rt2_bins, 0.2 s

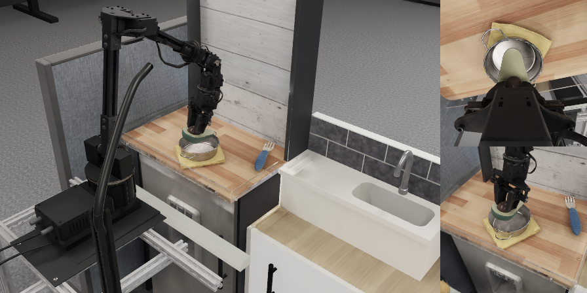R 265 26 85, -25 10 -96, -29 -96 -2, 23. Camera -454 -722 657, 63 58 -52, 68 -73 0

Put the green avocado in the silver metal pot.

0 128 128 120 128 127 128 255
